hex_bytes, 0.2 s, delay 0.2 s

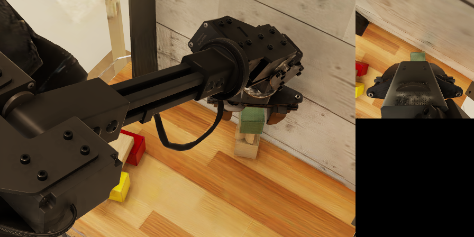R 82 512 365, 2 96 29, 100 1 -10, 41. Camera 620, 0 82 57, 100 0 0

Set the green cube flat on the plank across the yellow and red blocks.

7FF80281A8008007F836E
